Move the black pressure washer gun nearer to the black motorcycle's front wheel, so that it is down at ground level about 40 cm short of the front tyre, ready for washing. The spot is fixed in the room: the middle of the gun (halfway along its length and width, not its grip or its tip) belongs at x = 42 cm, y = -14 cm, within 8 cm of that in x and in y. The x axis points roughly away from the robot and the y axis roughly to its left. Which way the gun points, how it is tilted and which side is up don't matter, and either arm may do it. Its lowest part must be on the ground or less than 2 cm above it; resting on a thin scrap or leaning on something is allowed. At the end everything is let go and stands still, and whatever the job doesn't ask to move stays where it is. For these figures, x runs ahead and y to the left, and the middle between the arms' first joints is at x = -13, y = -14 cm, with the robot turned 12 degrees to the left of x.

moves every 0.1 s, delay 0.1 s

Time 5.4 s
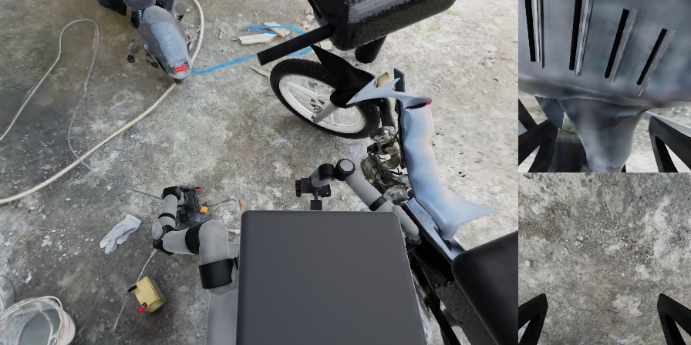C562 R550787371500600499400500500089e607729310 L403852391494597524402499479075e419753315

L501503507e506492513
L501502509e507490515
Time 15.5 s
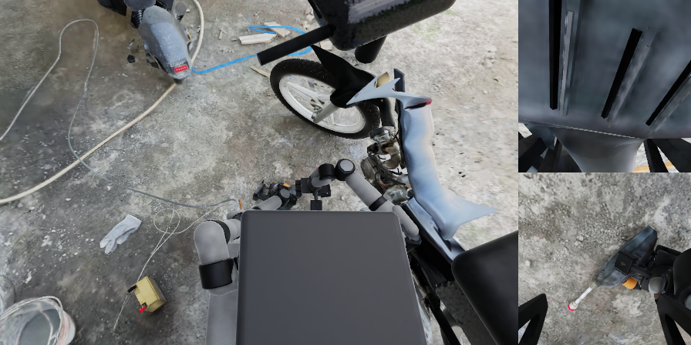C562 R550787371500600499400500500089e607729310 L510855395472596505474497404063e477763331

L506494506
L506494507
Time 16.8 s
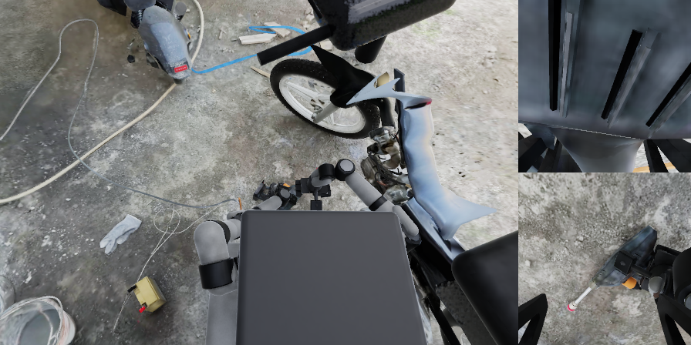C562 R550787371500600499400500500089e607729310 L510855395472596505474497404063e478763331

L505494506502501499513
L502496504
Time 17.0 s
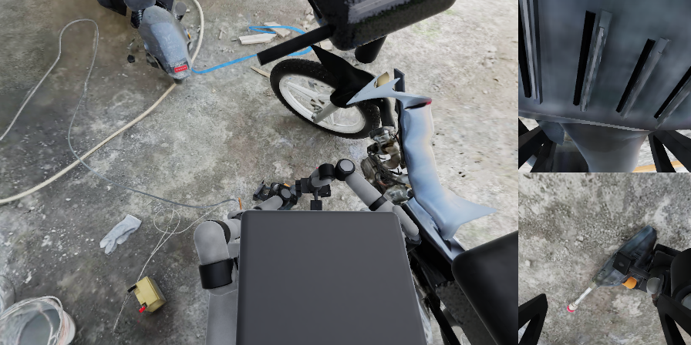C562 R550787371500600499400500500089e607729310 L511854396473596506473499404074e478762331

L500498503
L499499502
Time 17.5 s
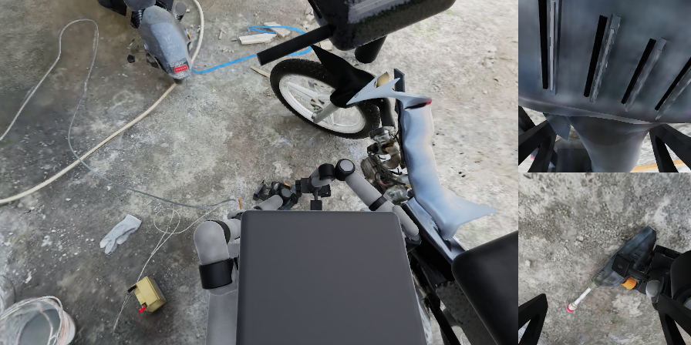C562 R550787371500600499400500500089e607729310 L512853397474596507473500404076e477762331

L498460502
L494447503
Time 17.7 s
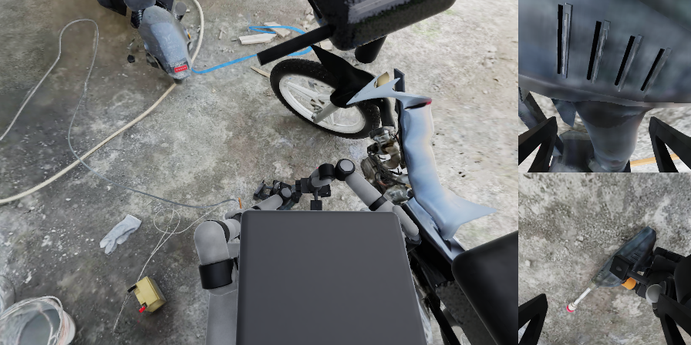C562 R550787371500600499400500500089e607729310 L514848397475597508471500404076e474762331

L490441504
L488443503500498502500
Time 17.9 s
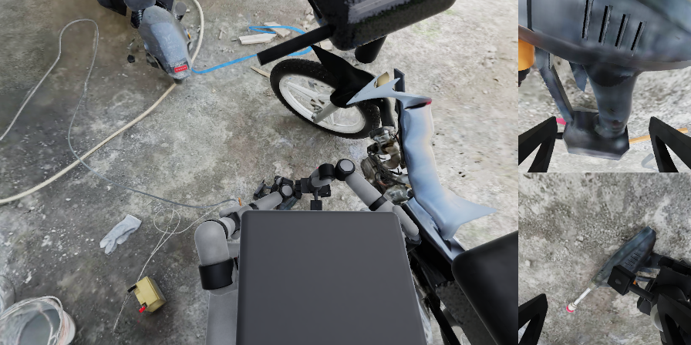C562 R550787371500600499400500500089e607729310 L515836397476597509470501404076e468761332

L489467502499498502500e484477513
L492490502e495484509
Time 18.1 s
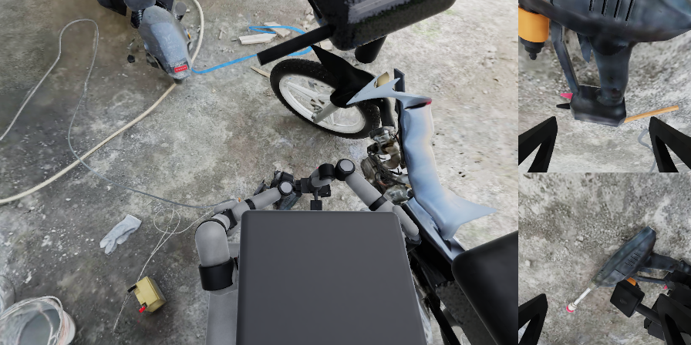C562 R550787371500600499400500500089e607729310 L514825398476597508470501405076e464757334

L492502502
L493502501
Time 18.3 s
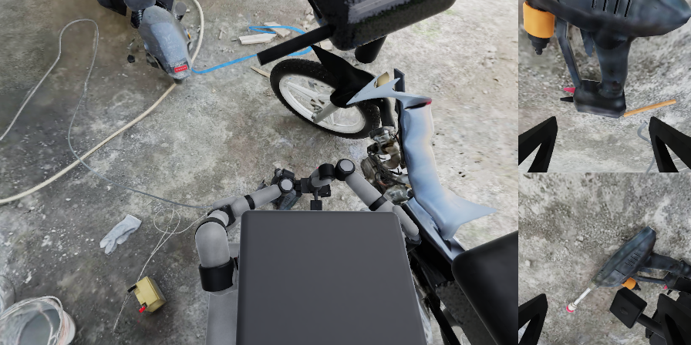C562 R550787371500600499400500500089e607729310 L514823398475597508470500405076e463754336

L495501501
L494502501
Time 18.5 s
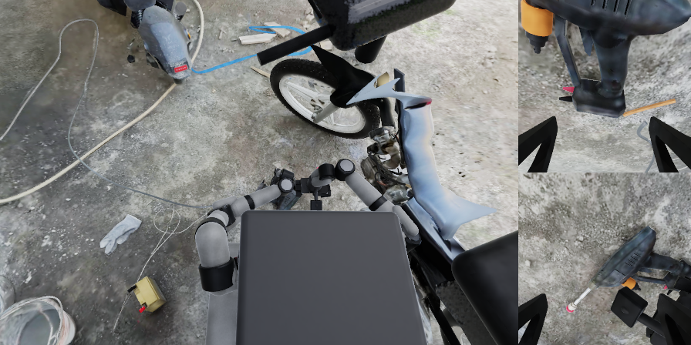C562 R550787371500600499400500500089e607729310 L514823398475597508470500404076e463754336

L495502501
L495502501
L496501501
L496501501
L496501501
L496502501
L496502501
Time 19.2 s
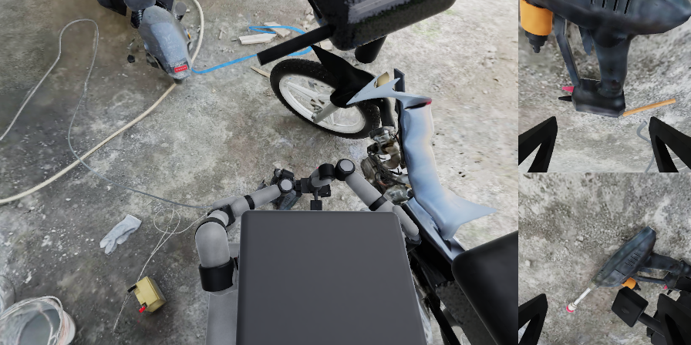C562 R550787371500600499400500500089e607729310 L513823398475597508471500404076e463754336

L496501501
L497501501
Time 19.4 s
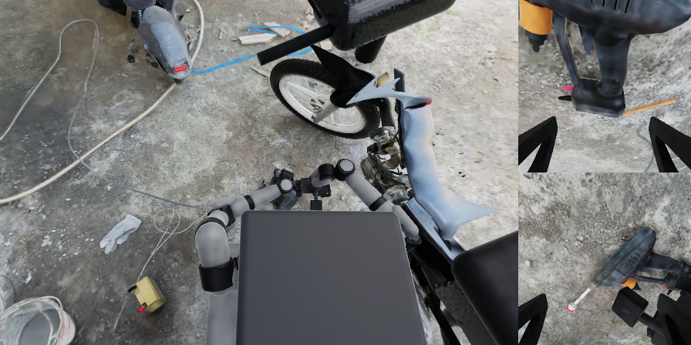C562 R550787371500600499400500500089e607729310 L513823398475596508471500404076e463754336

L497501501
L497501501
L497501501
L497501501
L497501500
L498500500
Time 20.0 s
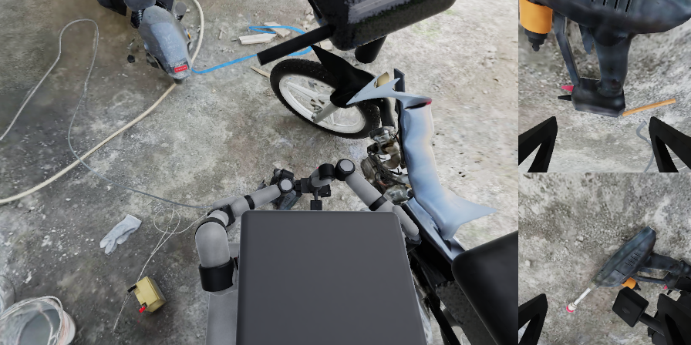C562 R550787371500600499400500500089e607729310 L513823398475596508471500404076e463754336

hold
hold
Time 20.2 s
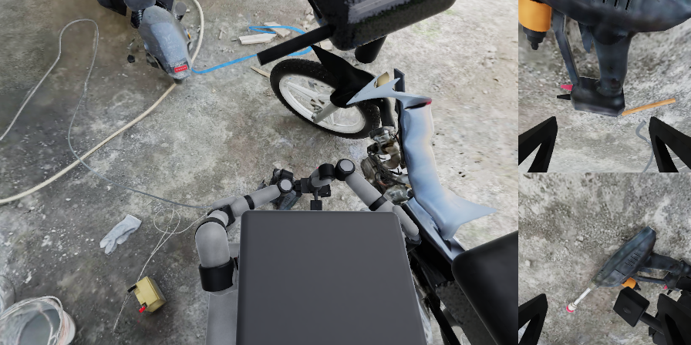C562 R550787371500600499400500500089e607729310 L513824398474596507472500404076e463754336

hold
hold
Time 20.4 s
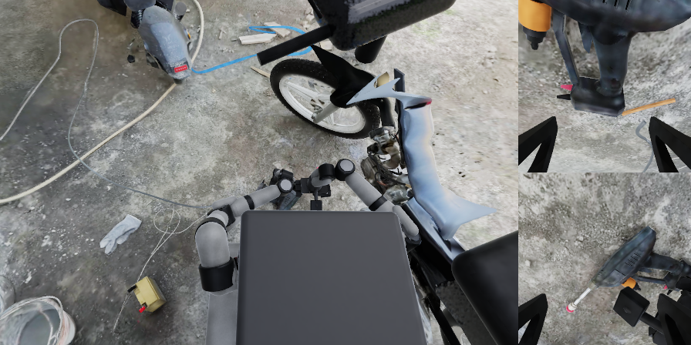C562 R550787371500600499400500500089e607729310 L513824398474596507472500404076e463754336

hold
hold
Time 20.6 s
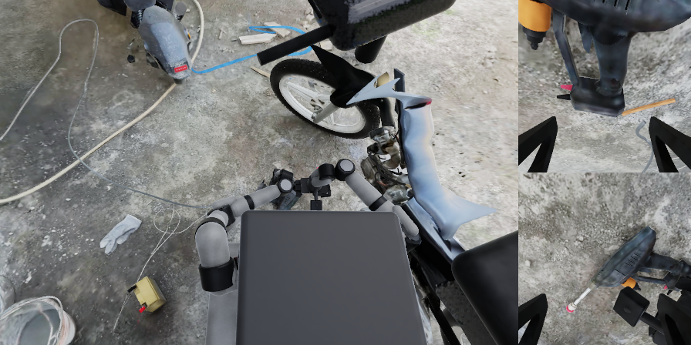C562 R550787371500600499400500500089e607729310 L513824398474596507472500404076e463754336

hold
hold
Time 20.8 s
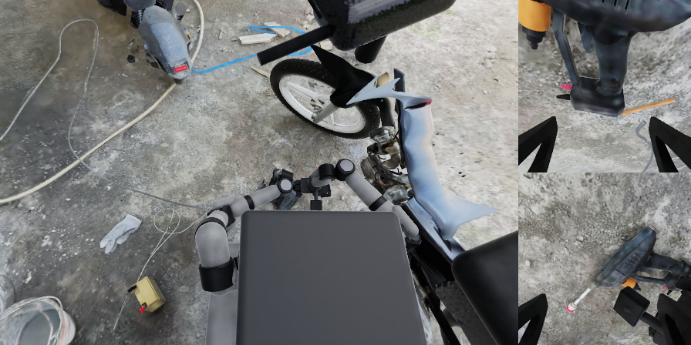C562 R550787371500600499400500500089e607729310 L512824398474596507472500404076e463754336

hold
hold
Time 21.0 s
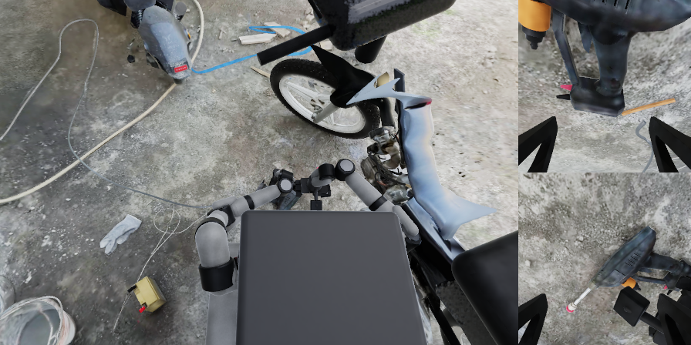C562 R550787371500600499400500500089e607729310 L512824398474596507472500404076e463754336

hold
hold
